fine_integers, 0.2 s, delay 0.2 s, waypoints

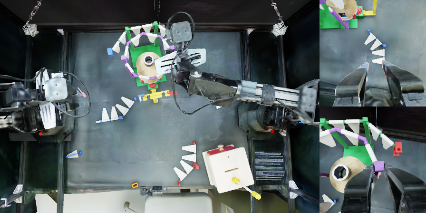R 223 -52 262, 69 17 -71, 21 -98 -3, 14. L 53 235 299, 9 -52 -85, -98 -19 2, 21. Camera -20 6 857, 9 -2 -100, -1 -100 2
22288,-5241,26154,-27909,-2832,-11551,1392,5350,23508,29905,21028,-17187,5842,2129

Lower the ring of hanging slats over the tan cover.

22105,-5296,24622,-28043,-2892,-11483,0,5390,23459,29864,21043,-17223,5816,2178
